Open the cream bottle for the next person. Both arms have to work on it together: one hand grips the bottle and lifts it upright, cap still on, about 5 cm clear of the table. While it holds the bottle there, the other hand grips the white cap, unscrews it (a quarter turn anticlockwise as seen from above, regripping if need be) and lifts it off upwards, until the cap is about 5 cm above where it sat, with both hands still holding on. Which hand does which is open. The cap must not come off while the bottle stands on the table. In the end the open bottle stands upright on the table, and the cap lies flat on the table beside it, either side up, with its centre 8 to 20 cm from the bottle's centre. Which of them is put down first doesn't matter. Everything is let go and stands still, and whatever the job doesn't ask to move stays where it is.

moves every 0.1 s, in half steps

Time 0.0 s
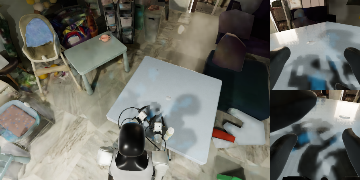C556 R533761360501513599600496499078e529745268 L525745368579501561561512421077e464741302

R499500486 L494492499498504501500
R497500471 L489482499497508503500
R494496448 L479464496492516506500
R487490433 L472452494489522506500
R487488436 L469454497489522506500
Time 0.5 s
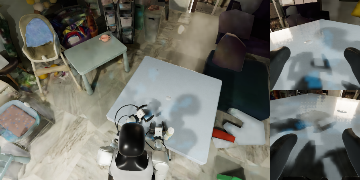C556 R533762350502515599600495499078e528743260 L522740367585507552551512415077e460741303

R486486434 L471448495489522506500
R488488430 L469444497488524507500
R487490423 L466442496488524507500
R486486424506502501500 L462438494488526507500
R487486423507502502500 L459436494486528508500
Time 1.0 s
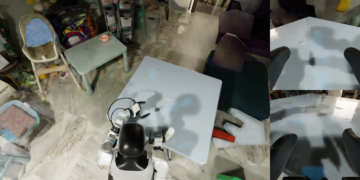C556 R531762333502514599600495499078e525735247 L515729365592517534533509406077e454736311

R490488436507504502500 L463444496489524509500
R502486439510510502500 L459448494488526510500
R516486436511518504500 L453450492489530512500
R541484439514524504500 L443458497488532514500
R560484447515526506500 L445472495488534514500
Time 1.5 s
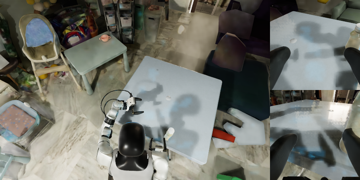C556 R533758320510506599599498490078e522728240 L506720363595530511510505401077e447725321

R552490466511520504500 L460484498491522508500
R555496469504516502500 L466492496493520508500
R554500472503510500500 L466492496495520507500
R554502472500508500500 L463490502498520510500
R541504477499506498500 L474490503498514504500
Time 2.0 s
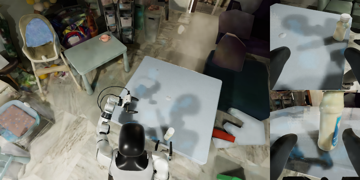C556 R543756316520500598598502480078e524728240 L499719362592538493492500400077e444718324

R533502481 L478492502498510504500e483468508
R533504481 L478490502500508503500e482468507
R533504481 L478486502500508503500
R529504482 L487486500500508500500
R526504484 L485486504502506499500
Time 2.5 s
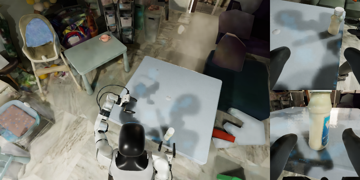C556 R548756314521499598598502479078e527727239 L496720361589543485484498401077e442713326

R522504485 L487486506500504497500
R523506484 L485484507502504499500e491474505
R523504484 L485484507503504500500e488470504
R523504484 L488484504
R517504489 L495486504
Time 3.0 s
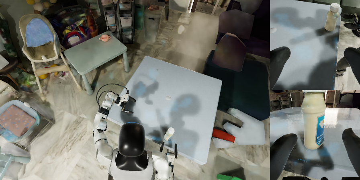C556 R551756313521499598598503479078e529727239 L494721361587546481479498402077e441709326

R512506490 L495482507
R511504491 L495482507501496494500
R511504491 L496482508501496494500
R509502492 L496480508501496494500
R507504492 L498482507
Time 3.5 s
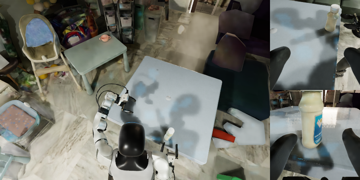C556 R552757312521500598598501479078e530727239 L494720361588545481480498402077e441709326

R503502495 L498488504
R503502497 L497494503
L498496501
hold
hold
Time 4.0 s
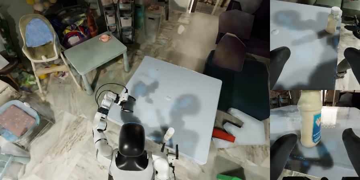C556 R552757311521501598598501479078e530727239 L493718362588543482481498402077e441709326

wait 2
R497506518500510500500
R493510539500518500500
R493514565500520500500
R494514576500520500500
R499512562500516500500
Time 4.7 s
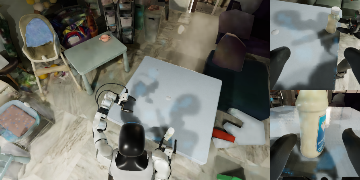C556 R552759322532500595595500468078e527733244 L493718362588543482481498402077e440708326

R506508552498510501500 Le493486501
R512504547 Le492484499
R510500541 L500504500
R507498531 L503508497
R504496517500500500460
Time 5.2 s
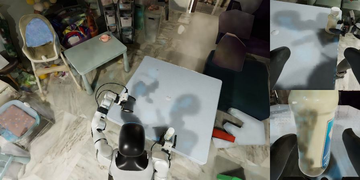C556 R554760330535502594594501465072e527737249 L494718362588543482481498402077e440707326

R499494511502498499460
R498494507503498500460
R497494505503500500460
R497494505503500500460
R495492507504500499463
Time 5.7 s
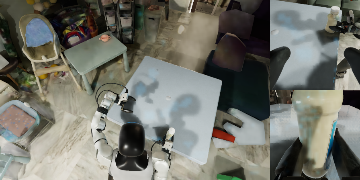C556 R555761330535503594594500465037e527737250 L493719361588543482481498402077e439707326

R497494505503500500464
R497494505503500500464
R495482504
R497472503
R491446505503496500490
